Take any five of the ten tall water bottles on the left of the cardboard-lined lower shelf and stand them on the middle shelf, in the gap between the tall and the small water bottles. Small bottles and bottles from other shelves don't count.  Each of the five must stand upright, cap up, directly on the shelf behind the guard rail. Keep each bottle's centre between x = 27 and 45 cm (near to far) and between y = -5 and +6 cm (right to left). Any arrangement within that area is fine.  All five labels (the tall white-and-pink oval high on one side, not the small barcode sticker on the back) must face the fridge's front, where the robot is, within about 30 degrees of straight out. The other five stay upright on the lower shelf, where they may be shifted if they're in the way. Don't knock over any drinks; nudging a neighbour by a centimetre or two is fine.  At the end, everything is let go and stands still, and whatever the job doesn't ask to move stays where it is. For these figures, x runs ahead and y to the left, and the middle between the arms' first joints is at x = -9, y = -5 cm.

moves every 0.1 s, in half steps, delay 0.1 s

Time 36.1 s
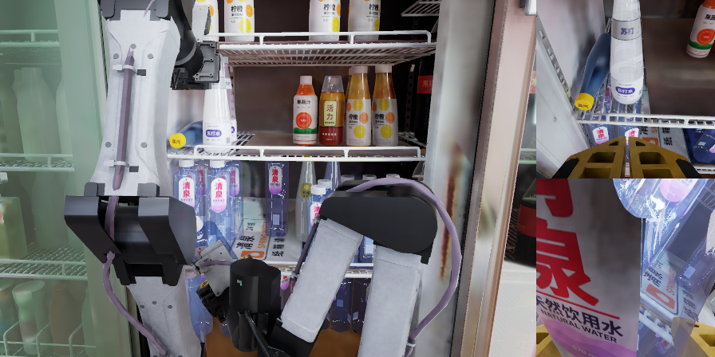C514 R478586416469492595586454524059 L467502411503534594600499497000

R532348507533498540490
R527350521534496541490
R524360538534494541490
R519368544534490541490
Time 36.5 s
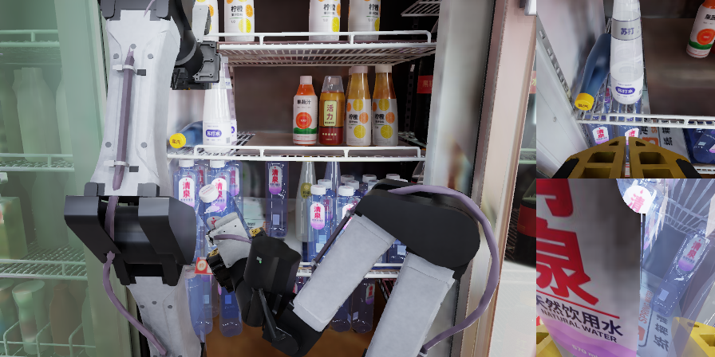C514 R482573421473480594590460517059 L467502411503534594600499497000

R517386553533486540490
R513406560529484537490
R509434562524480531490
R505448559521478531490
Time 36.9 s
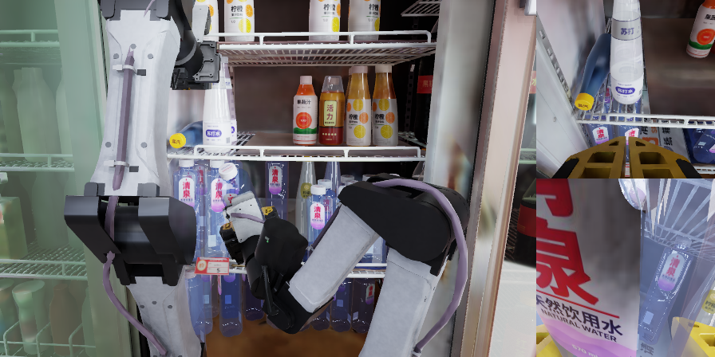C514 R487568434477471593593466513059 L467502411503534594600499497000

R501446541520478530490
R501446541520478530490
R505444546520480533490
R509442544520482530490
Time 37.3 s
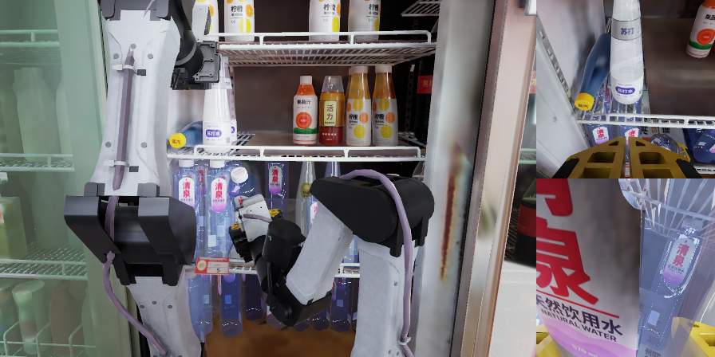C514 R489573446474471592594471517059 L467502411503534594600499497000

R508436546516482532490
R507422550516482535490
R502408557515480539490
R501404556511480541490
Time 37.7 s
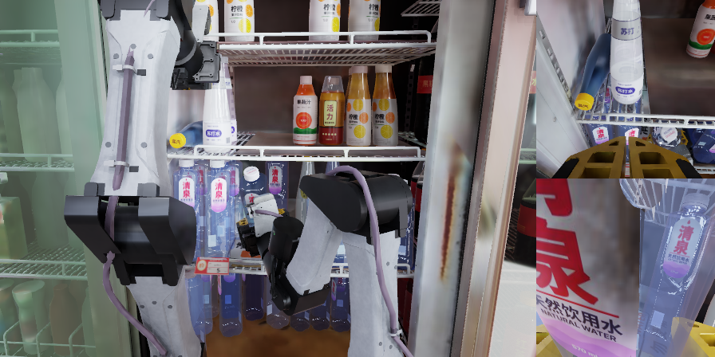C514 R492575457473472592596479521059 L467502411503534594600499497000

R495408549507482538490
R491410546503484535490
R489408537501488531490
R490408530501490526490
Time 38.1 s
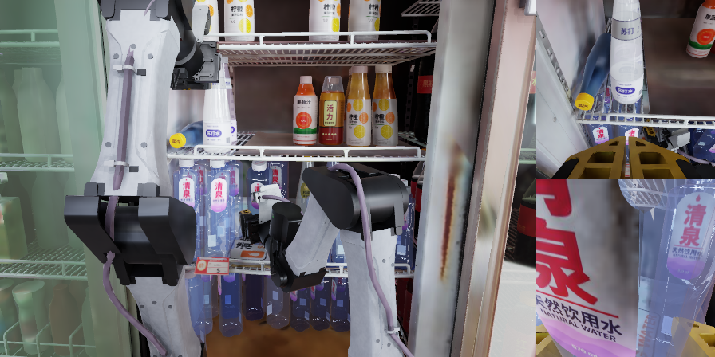C514 R490576468471482594596491528059 L467502411503534594600499497000

R492404524502494521490
R494406521501496518490
R496406515501496518490
R497406510502498517490
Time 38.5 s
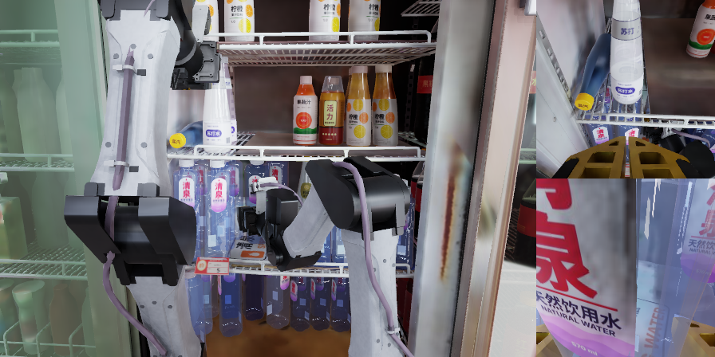C514 R489576474471495595596495529059 L467502411503534594600499497000

R497406508502498514490
R495406506502498514490
R495406506505498514490
R495408506506498512490
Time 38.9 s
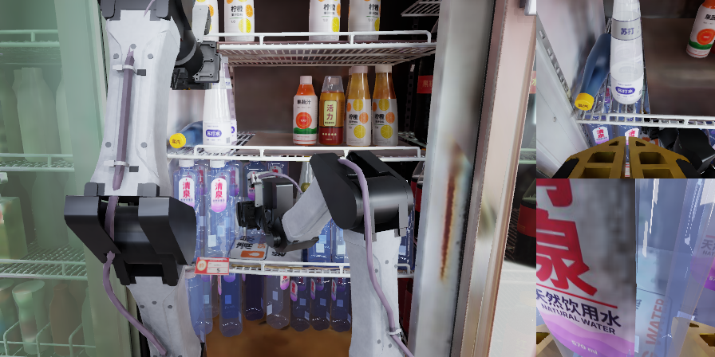C514 R488576477471507595596497529059 L467502411503534594600499497000

R494414505506498512490
R494418505504498511490
R493434502504498511490
R492448501504498508490
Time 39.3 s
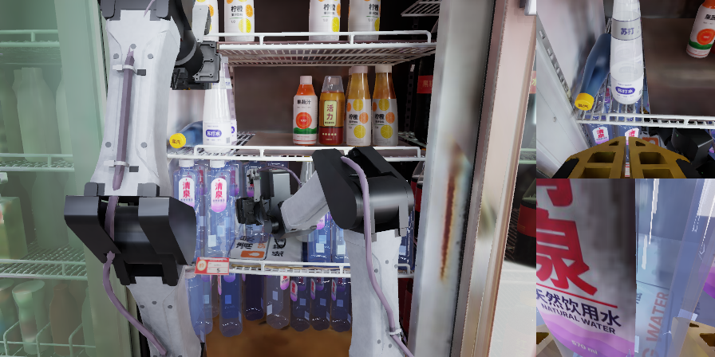C514 R488577479471516595596498529059 L467502411503534594600499497000

R494448498508498509490
R492460497507498508490
R492470497505498506490
R494476495505500506490
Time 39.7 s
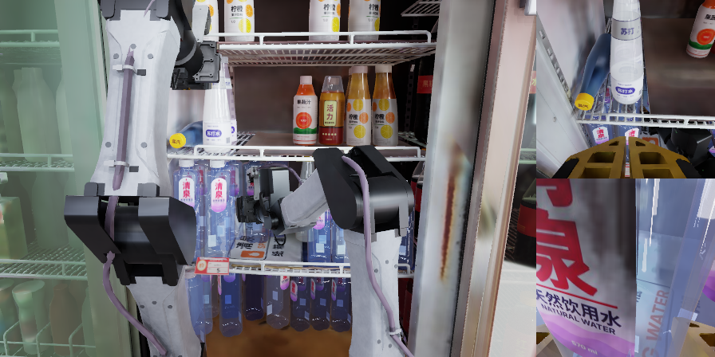C514 R488577479472517594596498529059 L467502411503534594600499497000

R494482495504500505490
R494484495
R494490495
R495496496502500504490
R496502495500500503490
R496508495
R495508494
R495508494
R495508494
R495508494
R495508494
R496508495
R498508496
R500506497
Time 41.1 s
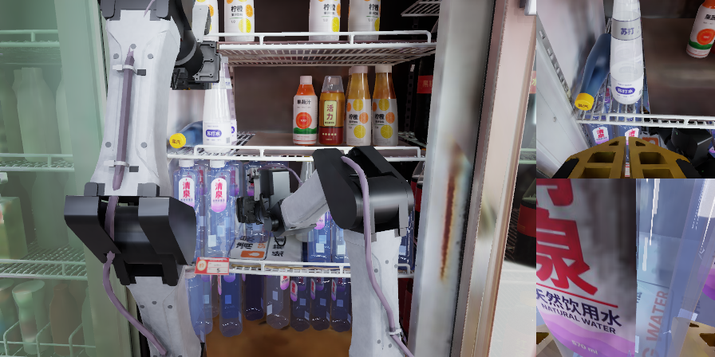C514 R488577479472515595596499529059 L467502411503534594600499497000

R500506497
R500506497
R498506496
R498506499496500499514
R499506502496500499512
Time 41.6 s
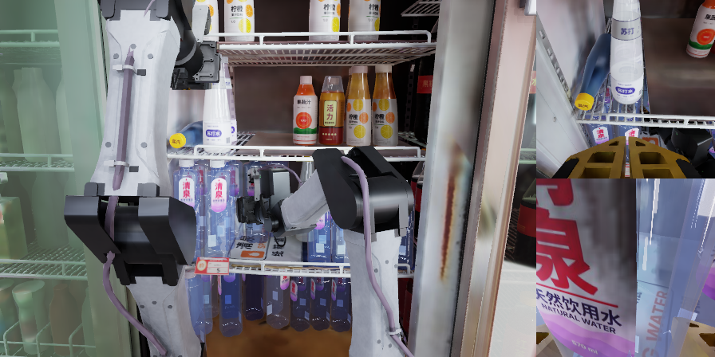C514 R488577479472515595596499529061 L467502411503534594600499497000

R504502485497500500509
R506498469
R512496451
R513480442
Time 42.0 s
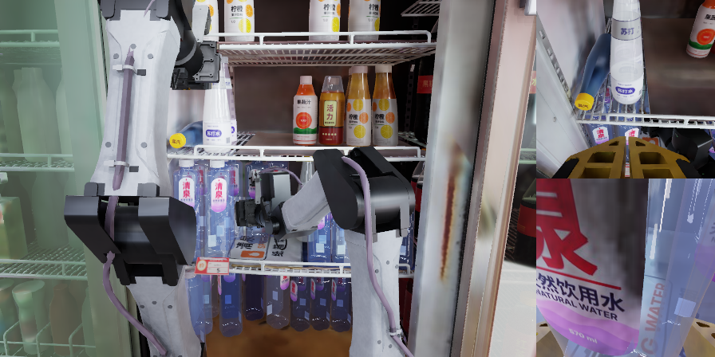C514 R489581476473519594596499528070 L467502411503534594600499497000

R511464428
R510458417508500503500
R506470409508500503500
R506482409509502502500
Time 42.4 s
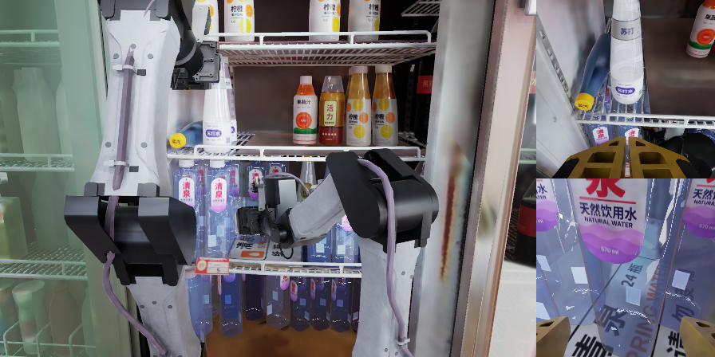C514 R490580464470519594595499531070 L467502411503534594600499497000

R506482439508504503500
R502484441508506503500
R498486433509506504500
R500486440509506504500
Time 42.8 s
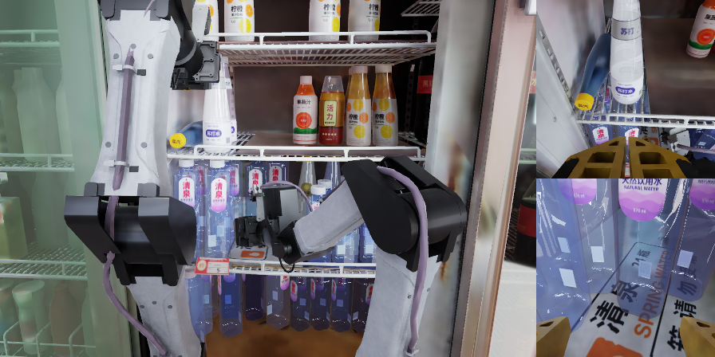C514 R489583452469519593595499532070 L467502411503534594600499497000

R499488442509508504500
R495496436509508504500
R493504427509506504500
R493510430509508504500
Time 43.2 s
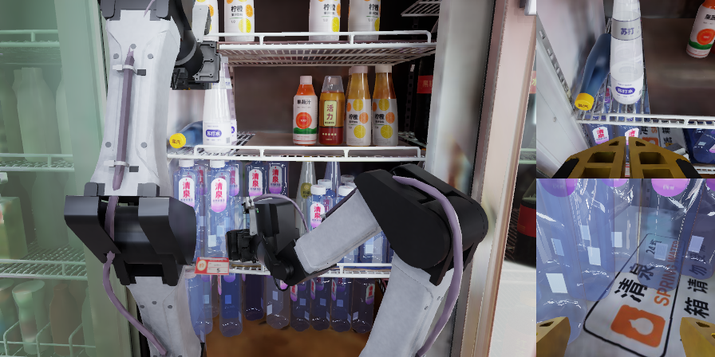C514 R486586441467516593594499533070 L467502411503534594600499497000

R493516432508510503500
R496516442506510502500
R502524451503512502500
R501532458505512504500
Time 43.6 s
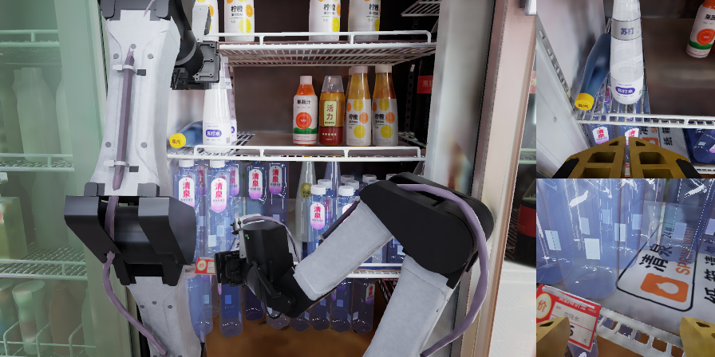C514 R482591430467513593594498534070 L467502411503534594600499497000

R499554472499512502500
R500578483495512496500
R503560492494512498500
R503560500494510498500
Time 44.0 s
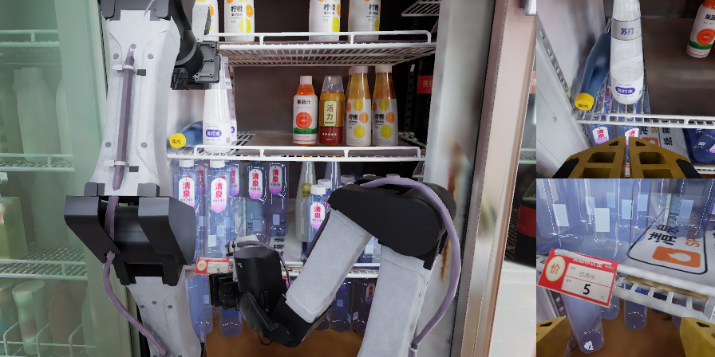C514 R480603426469515594595497531070 L467502411503534594600499497000

R502558507496510502500
R500572510494510498500
R499580514491508496500
R499574522494508498500
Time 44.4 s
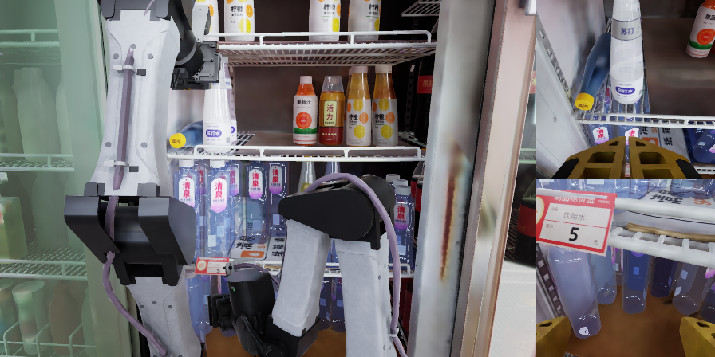C514 R479615428472519594596497529070 L467502411503534594600499497000

R497568528497508500500
R491562541499508502500
R490556553499508504500
R487546553499506504500
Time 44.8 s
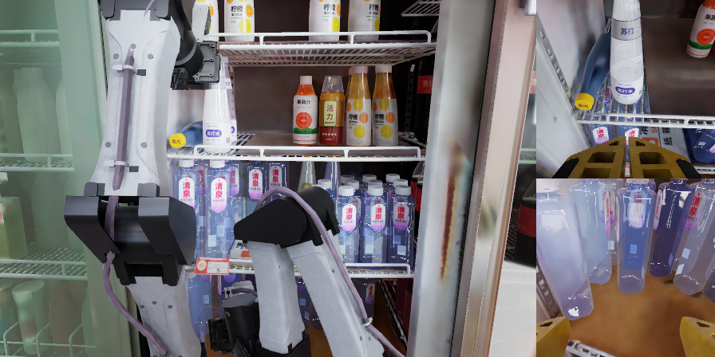C514 R479631432476523594597496525070 L467502411503534594600499497000

R481538558501504506500
R477532568504502505500
R478526566505500506500
R479522572506500505500
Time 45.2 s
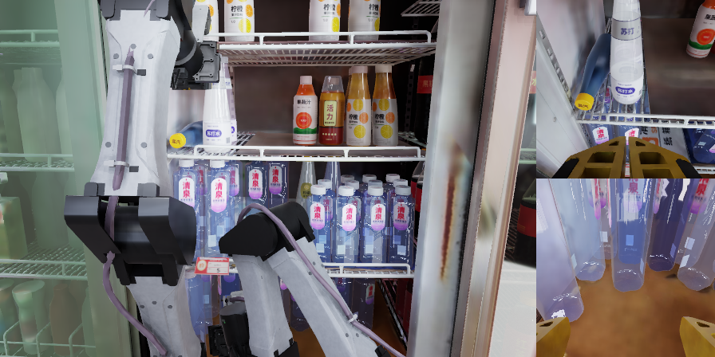C514 R477638440478524595597498523070 L467502411503534594600499497000

R477516573508498503500
R476512572508498503500
R481504551507498500500
R483500542506496499500
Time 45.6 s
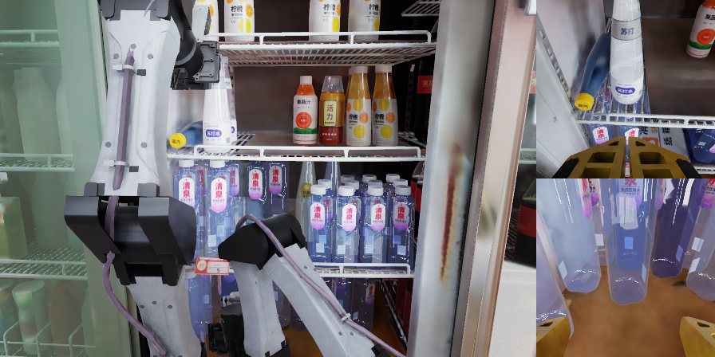C514 R475643450479521595598500522070 L467502411503534594600499497000

R486500542
R489500544
R491500538
R490500533504500498500
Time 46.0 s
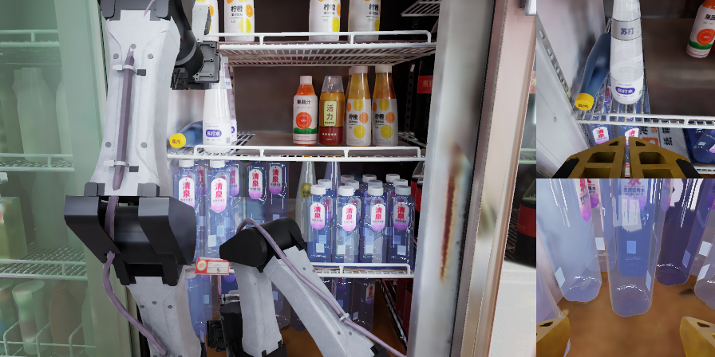C514 R473644454478521595597500523070 L467502411503534594600499497000

R492496527
R494498525
R495496526
R494498531
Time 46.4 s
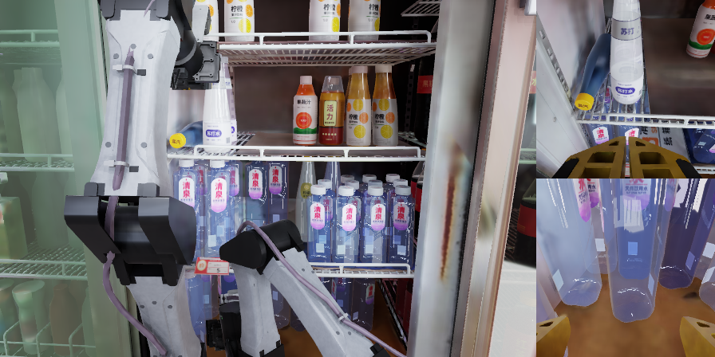C514 R472645457478520595597500523070 L467502411503534594600499497000

R495498529
R496496525
R498492519
R498492516
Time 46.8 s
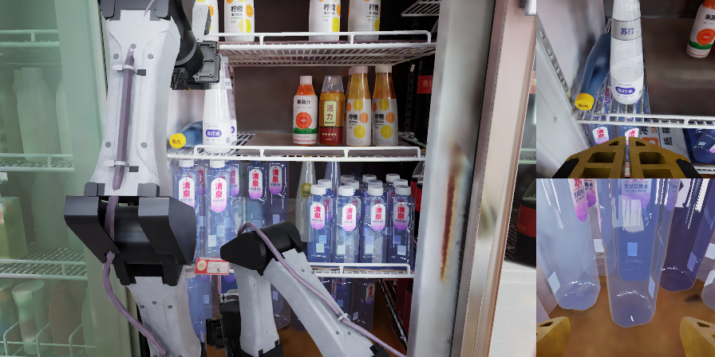C514 R472646458478520595597500523070 L467502411503534594600499497000

R498492516
R498492516
R498492516
R498492516
R498492516
R499492512
R500494507
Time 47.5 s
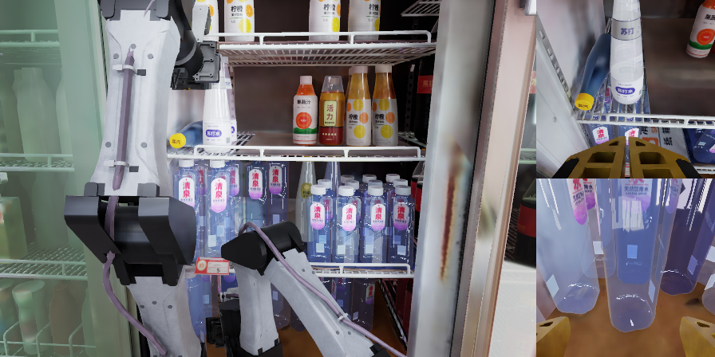C514 R472645460478519596597499523070 L467502411503534594600499497000

R498496503
R498496503
R499496502
R499496502
R499496502
R499496502
R499496502
R499496502
R499496502
R499496502
R499496502
R499496502
R499496502
R499496502
hold
R499496522504500501500
R498496539
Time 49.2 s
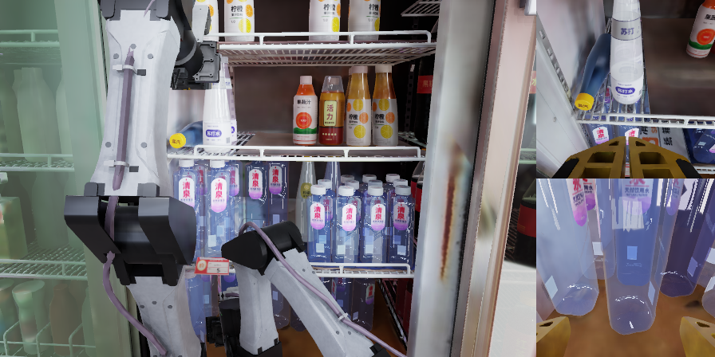C514 R472645461478519596597499523070 L467502411503534594600499497000

R496502555
R494514551501498498500
R492516537
R491516528
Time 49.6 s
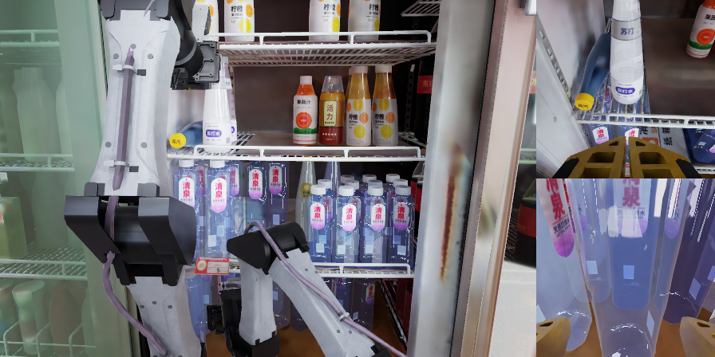C514 R471643471479515596598500522070 L467502411503534594600499497000

R492516524
R492514524
R496516519
R496516515
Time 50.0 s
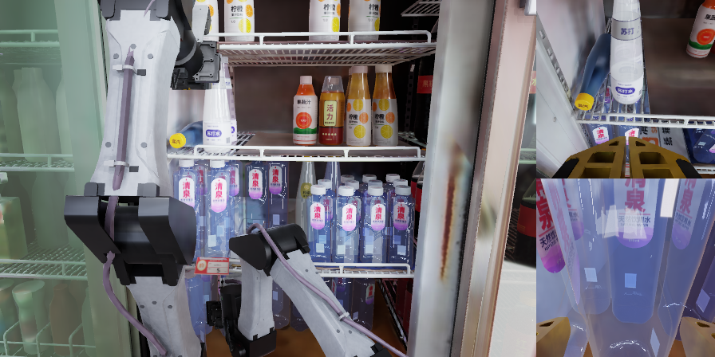C514 R470643475478515596597499522070 L467502411503534594600499497000

R495516514
R495516514
R495516514
R496516509
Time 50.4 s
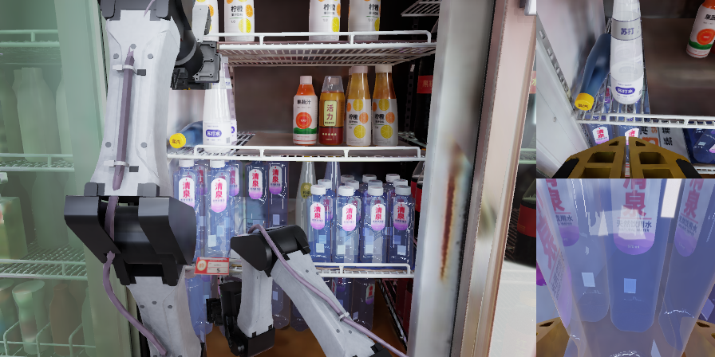C514 R469643479478515596597499522070 L467502411503534594600499497000

R496516505
R498516499
R498516499
R500516497
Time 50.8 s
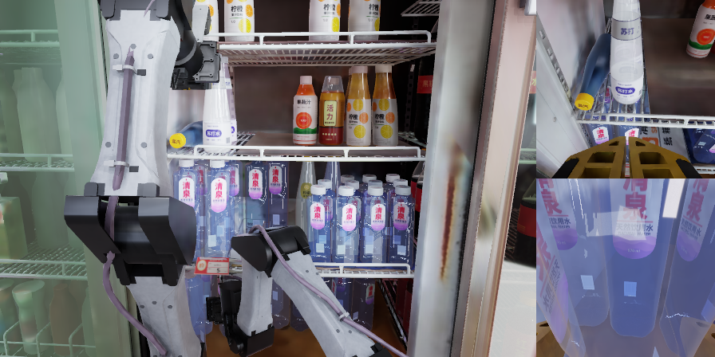C514 R469643479478515596597499523070 L467502411503534594600499497000

R500516497
R498516496
R498516496
R500516497
R500516497
R498516496
R498516496
R500516497
R500516497
R498516496
R500516497
R498516496
R500516497
R500516497
R500516497
R500516497
R500516497
R500516497
R498512496
R498506499
hold
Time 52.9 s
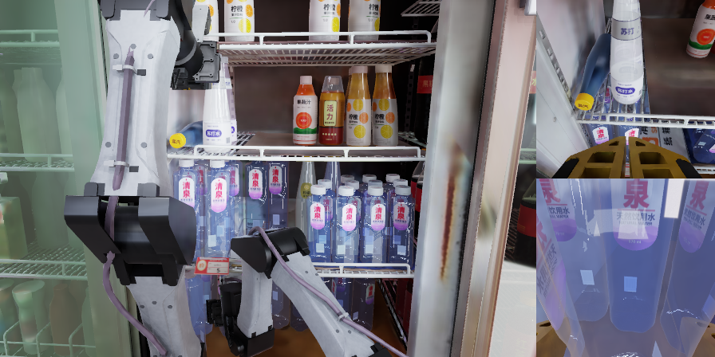C514 R469645479478516596597499523070 L467502411503534594600499497000

hold
R498502499500500500460
R498500499500500500460
R493484502502500504472
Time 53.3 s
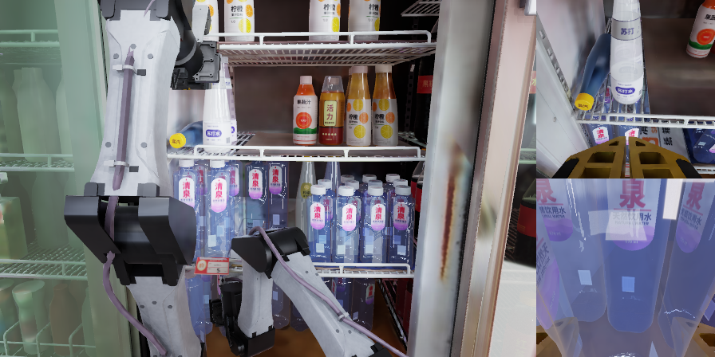C514 R469645479478516596597499522057 L467502411503534594600499497000

R490466507505502506474
R489444512511504508474
R485424516514504511474
R485412516516502512490
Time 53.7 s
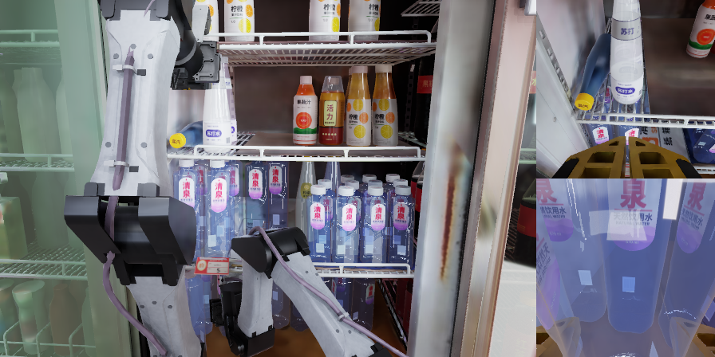C514 R469645480478516596597498522057 L467502411503534594600499497000

R485402514519498514490
R486402509519492514490
R485400504519486514490
R486400495519476512490
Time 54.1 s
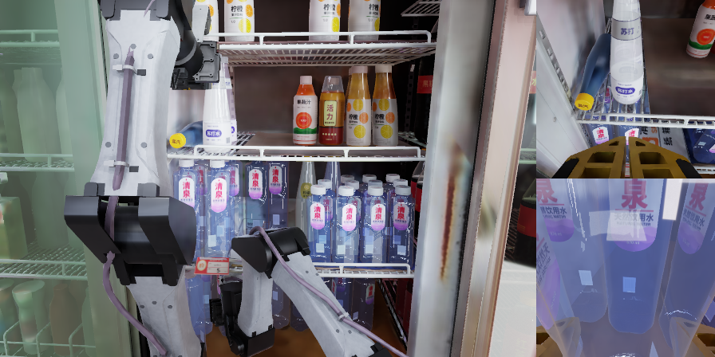C514 R469645480476517596597499524057 L467502411503534594600499497000

R488398486520468510490
R487398480520462510490
R486396479522458511490
R484398475523456510490
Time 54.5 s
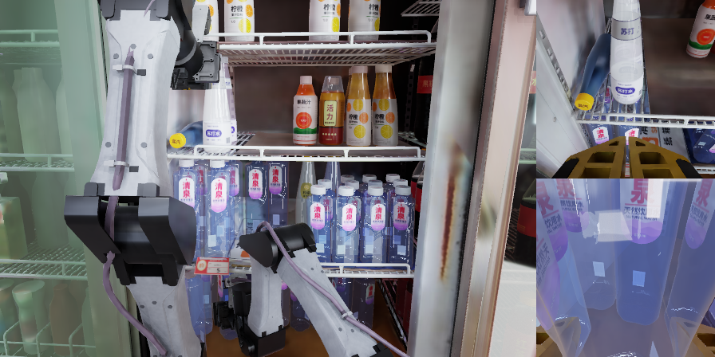C514 R471645475461518590592499540057 L467502411503534594600499497000

R481398473523454510490
R480400470523454510490
R480400467523454510490
R482404464523454510490
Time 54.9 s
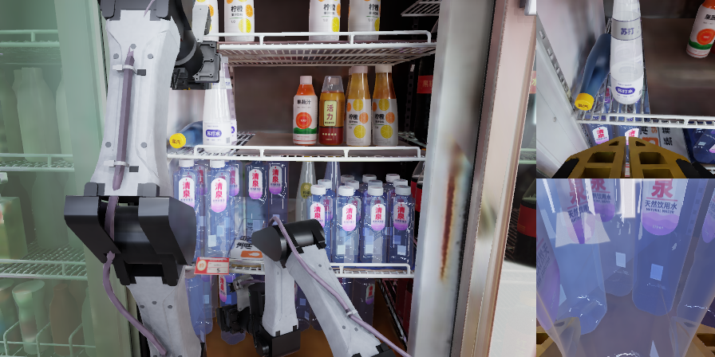C514 R472645470444519581582500557056 L467502411503534594600499497000

R482404461523452510490
R483408460524452508490
R485410456524452508490
R488412453524452508490
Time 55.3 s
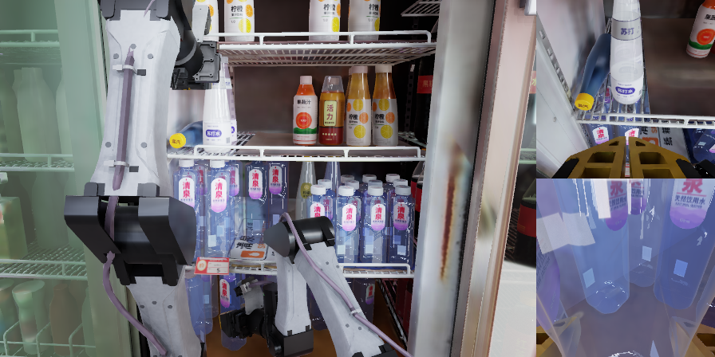C514 R473645464429519567569501573056 L467502411503534594600499497000

R489416449522452507490
R490422447521450508490
R492428444521450508490
R493432450522454507490
